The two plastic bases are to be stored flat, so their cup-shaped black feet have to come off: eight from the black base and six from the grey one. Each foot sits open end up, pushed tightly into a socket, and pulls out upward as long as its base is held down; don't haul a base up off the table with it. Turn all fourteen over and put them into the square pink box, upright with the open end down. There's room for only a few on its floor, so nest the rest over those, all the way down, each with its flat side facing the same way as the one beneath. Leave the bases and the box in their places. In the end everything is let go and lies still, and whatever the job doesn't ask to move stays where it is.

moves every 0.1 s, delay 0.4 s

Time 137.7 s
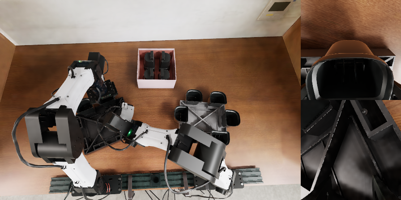C568 R455698298464582545590542495042 L446681325504600502592496538076

R508515495496499497500 L500462503497483480500
R477463513505500512500 L501474508498476472500
R484446511504500510500 L504479508497471466500
R488428507502500508500 L507475509497469463500
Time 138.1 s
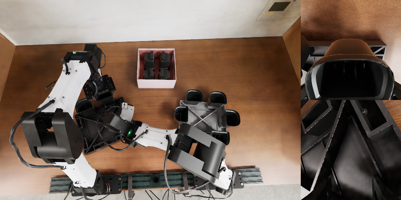C568 R455698298464582546590542495042 L446670325505600499592496539076

R495405513500502514500 L511470512497468461500
R495387521499505523500 L512467513496468460500
R510399525494509535500 L515470510491467459500
R525419528489511543500 L516473507487466459500
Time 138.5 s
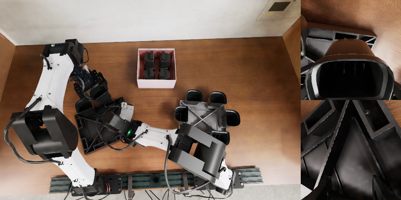C568 R455697297465582545591541495042 L444665324530595495577479560076

R537440522485508546500 L517472507484465458500
R540456514483504545500 L517472506480465457500
R533460513485498544505 L516471508477465456500
R528459515487493543505 L514470509474465455500
